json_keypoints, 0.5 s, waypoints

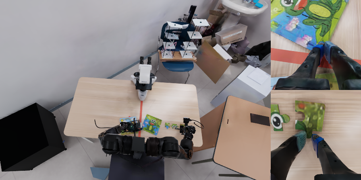R 209 -372 18, 21 0 -98, -4 -100 0, 12. L 194 -23 15, 9 -79 -61, -99 -12 0, 0. Camera -101 25 1319, 46 3 -89, 7 -100 1
{"right": {"points": [184.0, -371.8, 135.7, 210.0, -356.3, 18.5, 208.8, -388.3, 18.3]}, "left": {"points": [182.8, 72.0, 88.3, 183.7, -23.8, 15.3, 203.5, -21.5, 15.3]}}

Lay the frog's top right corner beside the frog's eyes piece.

{"right": {"points": [180.9, -369.3, 133.2, 207.5, -347.2, 16.1, 205.9, -392.6, 16.0]}, "left": {"points": [182.9, 71.8, 88.6, 183.7, -23.8, 15.4, 203.6, -21.5, 15.3]}}
